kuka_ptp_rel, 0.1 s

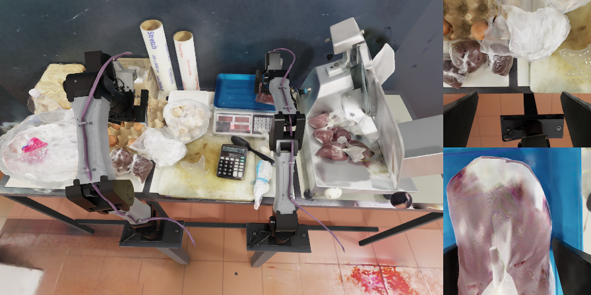R joints 2 143 138 -44 7 7, 615 -222 116, 66 -10 -74, -14 -99 1, 87. L joints 10 85 110 -87 6 11, 276 270 313, 49 -1 -87, -3 -100 0, 87. Camera -188 -46 892, 54 3 -84, 3 -100 -2

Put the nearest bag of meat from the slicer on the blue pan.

R: PTP_REL {A1 0.18, A2 -2.89, A3 -1.57, A4 1.03, A5 0.44, A6 -0.08}
R: GRIP(87.0)
